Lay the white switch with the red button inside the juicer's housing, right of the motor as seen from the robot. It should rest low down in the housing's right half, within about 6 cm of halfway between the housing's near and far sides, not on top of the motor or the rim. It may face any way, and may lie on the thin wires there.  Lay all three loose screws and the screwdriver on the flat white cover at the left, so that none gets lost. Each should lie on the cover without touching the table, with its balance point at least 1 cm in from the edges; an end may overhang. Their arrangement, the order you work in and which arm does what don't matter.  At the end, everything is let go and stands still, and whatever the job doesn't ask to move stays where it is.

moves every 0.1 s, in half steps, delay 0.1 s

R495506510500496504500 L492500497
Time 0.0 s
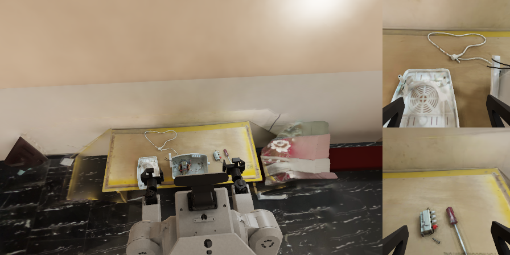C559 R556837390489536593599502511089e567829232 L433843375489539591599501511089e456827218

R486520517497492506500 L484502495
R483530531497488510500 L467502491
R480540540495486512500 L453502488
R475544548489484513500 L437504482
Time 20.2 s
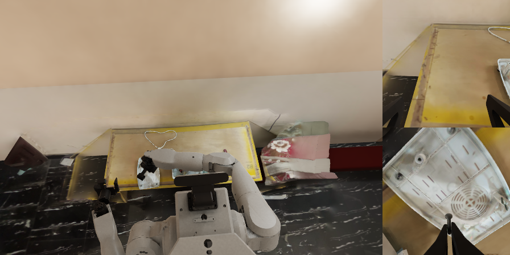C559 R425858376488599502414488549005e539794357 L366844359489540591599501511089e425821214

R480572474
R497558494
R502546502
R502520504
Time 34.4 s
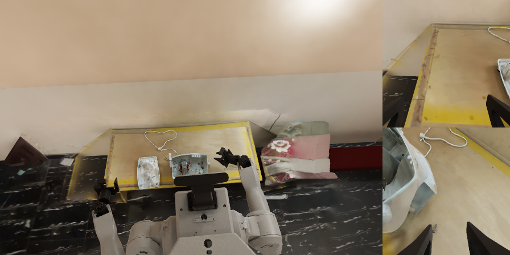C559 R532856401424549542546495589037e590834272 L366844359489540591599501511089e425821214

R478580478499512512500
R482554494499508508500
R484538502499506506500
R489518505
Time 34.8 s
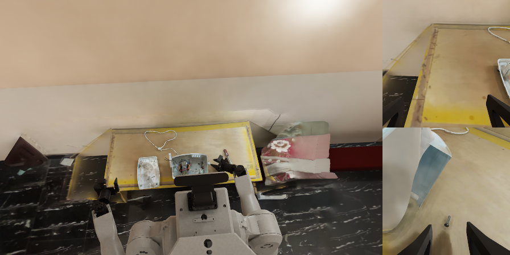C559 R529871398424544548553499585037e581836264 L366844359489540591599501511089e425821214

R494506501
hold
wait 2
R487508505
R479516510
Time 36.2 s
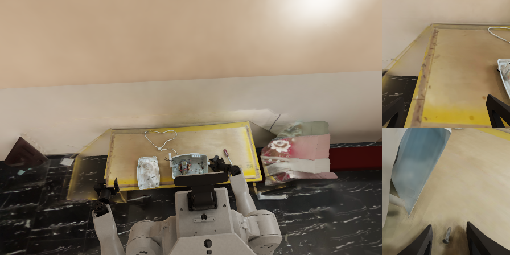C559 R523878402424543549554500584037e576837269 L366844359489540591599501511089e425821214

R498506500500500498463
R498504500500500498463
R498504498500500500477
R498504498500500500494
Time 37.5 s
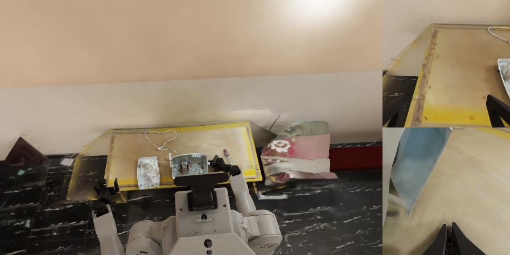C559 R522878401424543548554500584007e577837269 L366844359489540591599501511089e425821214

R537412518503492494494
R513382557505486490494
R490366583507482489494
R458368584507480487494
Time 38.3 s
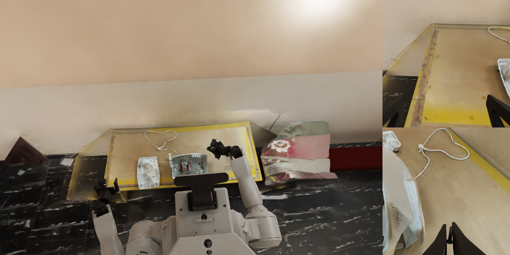C559 R518848413423553535539496592006e584834290 L366844359489540591599501511089e425821214

R404432517501480490494
R379432507501478486494
R368436495503478488494
R369454482503480490494
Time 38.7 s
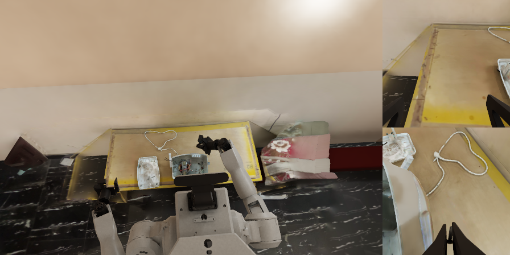C559 R499840414424561524526495596006e581832303 L366844359489540591599501511089e425821214

R368468469501480490494
R369478461501482490494
R369486459501482490494
R372492456501484490494
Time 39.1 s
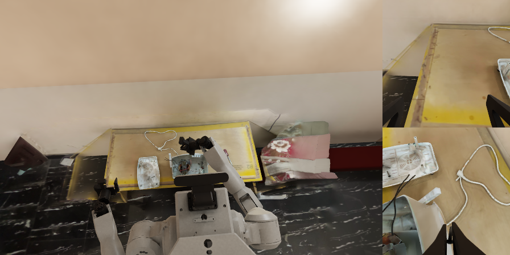C559 R473837406427567513513494599006e571831312 L366844359489540591599501511089e425821214

R374498452501484490494
R377506446501484490494
R379516440499482490494
R385530439499484490494
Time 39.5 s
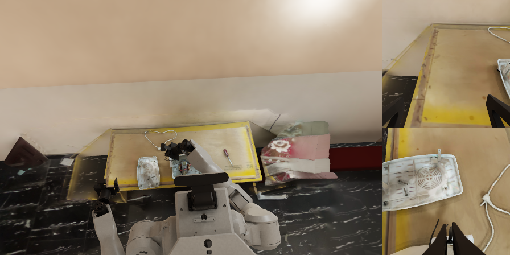C559 R449840395432573505501494600006e558829317 L366844359489540591599501511089e425821214

R389538437501484490494
R398552434501486488495
R404564431499486488495
R417568438499488490495
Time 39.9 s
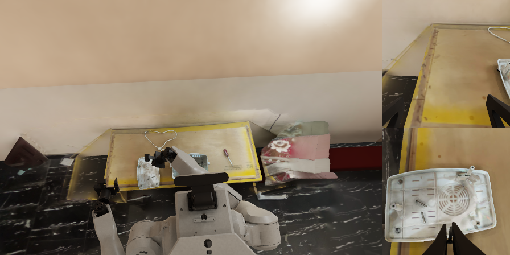C559 R428850382439580498490495599006e545827318 L366844359489540591599501511089e425821214

R429568445499490492495
R453566461501492494495
R470566475500494496495
R487552489
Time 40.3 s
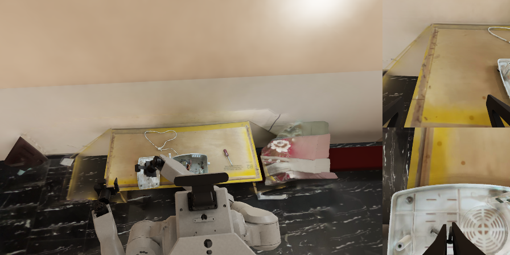C559 R415864372445583494483496599006e535826315 L366844359489540591599501511089e425821214

R500544498
R502520500
R500504500
R498496500
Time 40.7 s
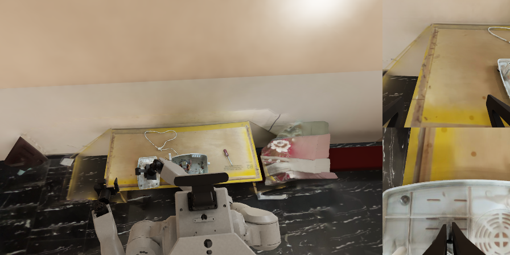C559 R415873371446584493483497598006e534827313 L366844359489540591599501511089e425821214

R498494502
R498496502e505498509
hold
hold
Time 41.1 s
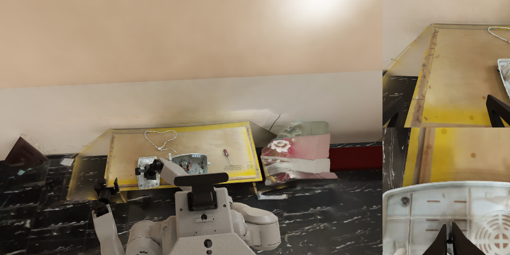C559 R415872371445583493483497598006e534827313 L366844359489540591599501511089e425821214

hold
hold
hold
hold
hold
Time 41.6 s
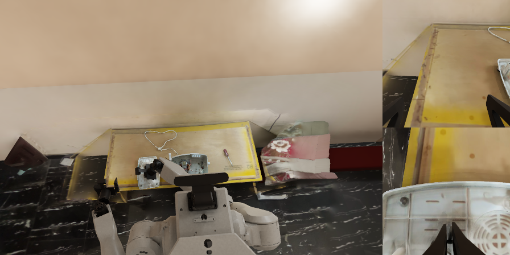C559 R415872372445583493483497598006e534826314 L366844359489540591599501511089e425821214

hold
hold
R500500500500500500514
R500500500500500500512
R500500500500500500510
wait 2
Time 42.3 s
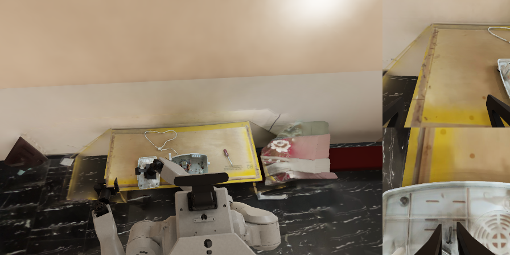C559 R415872372445583493482497598016e534826314 L366844359489540591599501511089e425821214

hold
R500478500
R500456500
R521424514506490499500
R539408530513480495500
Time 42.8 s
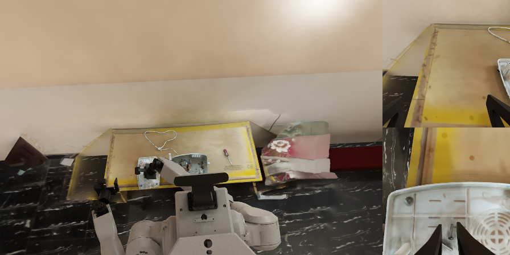C559 R415868371446584492481497598016e536826316 L366844359489540591599501511089e425821214

R571402555521470492500
R592402573525466490500
R607412576527464489500
R611422575527464487500
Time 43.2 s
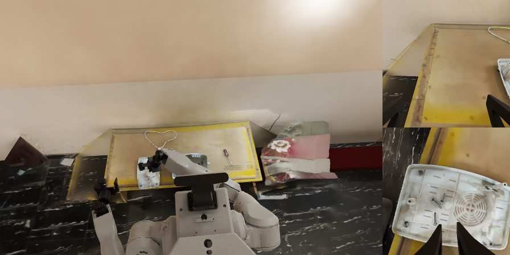C559 R428849378452587491460488591016e548820331 L366844359489540591599501511089e425821214

R618440565526462484500
R621450560526462484500
R629464560526462484509
R633474561524462484508e614438553
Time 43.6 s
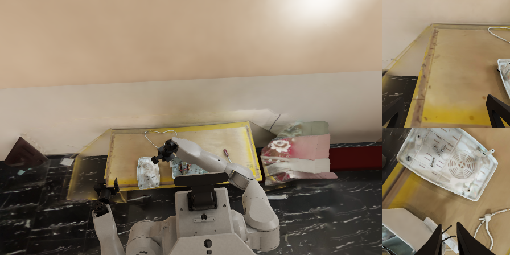C559 R450837389463593495435478573018e566810346 L366844359489540591599501511089e425821214

R637486557524464484510e616436543
R641488560524462484507
R645492560524462484510
R647502558522464484507
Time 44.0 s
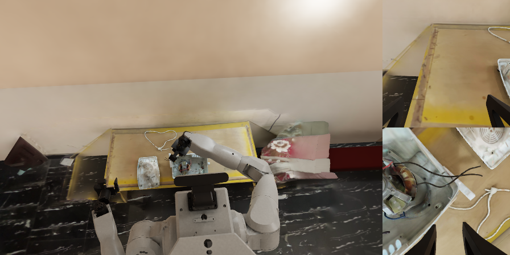C559 R475835399473596501416476548030e586800352 L366844359489540591599501511089e425821214

R642518548519464486509e609450494
R637526541519464486506e606452486
R639538537518464484508
R639540539517466486506
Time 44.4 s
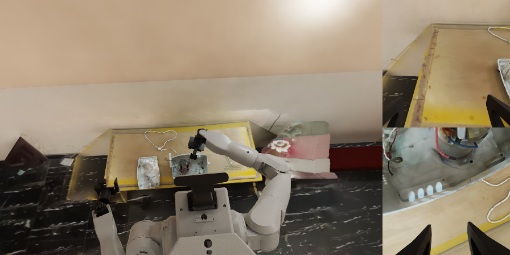C559 R501839408481598509404479521040e606791351 L366844359489540591599501511089e425821214

R635548535513468487500
R634554529511468485500
R630562526509468485500
R628568524507468485500
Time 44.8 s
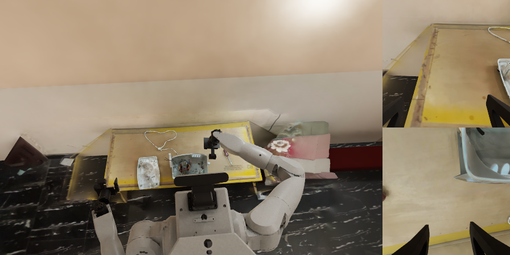C559 R525847415486598516401487494043e621785344 L366844359489540591599501511089e425821214

R619572519504472484500
R609572514503476486500
R585564510501482490500
R568558504499486492500e518478498
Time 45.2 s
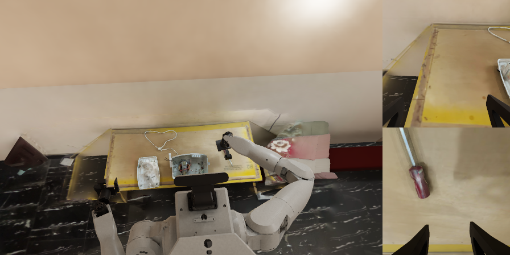C559 R547860420492598519404497474044e630783339 L366844359489540591599501511089e425821214

R540548502499490494500e507474511
R523530510501492494500
R506500523
R498494516
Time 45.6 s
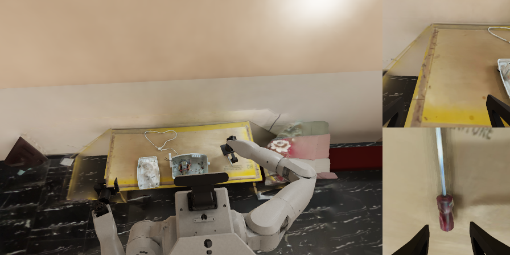C559 R555871418495599516406500467044e632780339 L366844359489540591599501511089e425821214

R496498504
R494498499
R494500499
R496500500
R496500500
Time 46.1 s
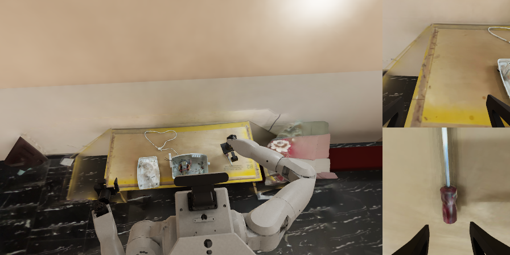C559 R555870420495598517406501467044e631780339 L366844359489540591599501511089e425821214

hold
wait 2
R500510502
R500518504500498500500
R500534504
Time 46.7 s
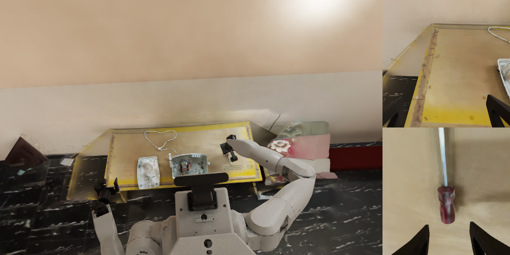C559 R554871420494598517406500466044e631780340 L366844359489540591599501511089e425821214

R502544504500496500500e488490521
R502542500e490484523
R503528506
R500498524504500500460
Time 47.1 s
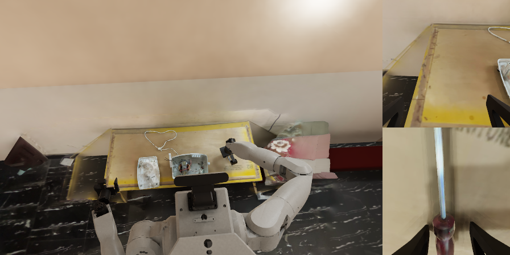C559 R554880418494599514407499464044e629780342 L366844359489540591599501511089e425821214

R502496516504500500460
R502498504502500500470
R502500502500500500480
R502500502500500500480
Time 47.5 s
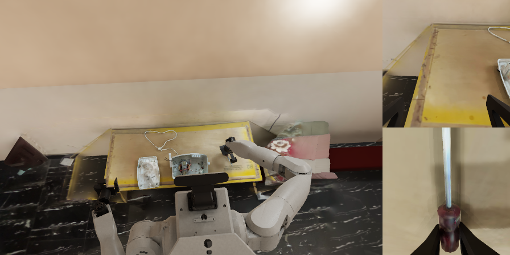C559 R554879420493598516407500464021e628779343 L366844359489540591599501511089e425821214

R504500500500500500480
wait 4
R500478502
R502458502
R488426503502502500490
R467402505502506502490
R433392504501506506490e500458526
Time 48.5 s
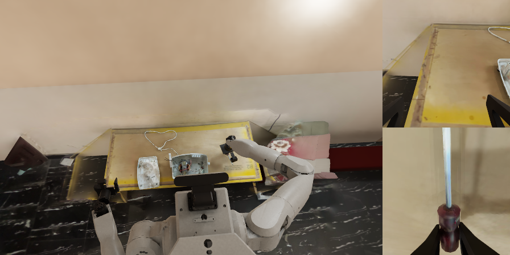C559 R554871420495599516406501465021e630777343 L366844359489540591599501511089e425821214

R415392502501506508490e486458537
R395396502501506508490
R382404497499506508490
R374420492499506508490
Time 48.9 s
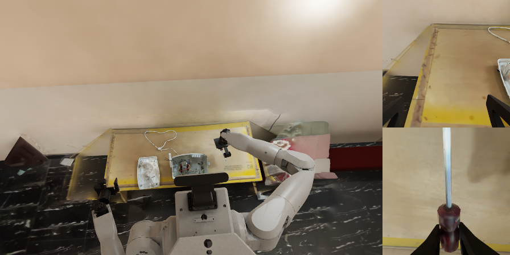C559 R540852420492598516404497472021e627771349 L366844359489540591599501511089e425821214

R368430490499506508490
R365446487499508508490
R361456485499510508490
R357470478499510506490
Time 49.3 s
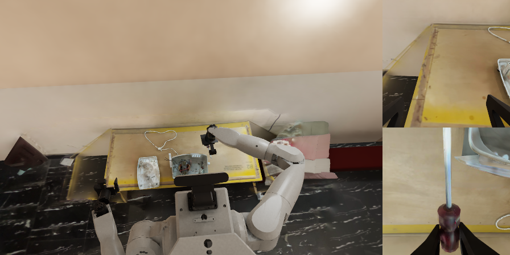C559 R516840418489598516403493479021e615771358 L366844359489540591599501511089e425821214

R356478476497510506490
R356486476497510506490
R356488476499512506490
R358496470500514504490
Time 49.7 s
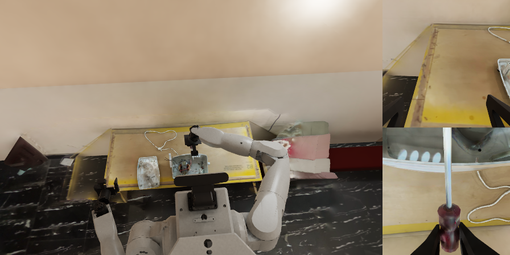C559 R490836415487598516401489487021e597774365 L366844359489540591599501511089e425821214

R361504465498512504490
R408506473498506504490e423530503
R408510471498508504490e422532497
R404516475498514502490
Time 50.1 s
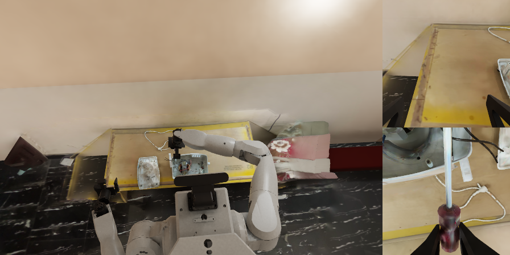C559 R466836410485598517401486495021e577779369 L366844359489540591599501511089e425821214

R427516483498510500490
R401516462498506504490
R391522460498510504490
R424522475498510502490
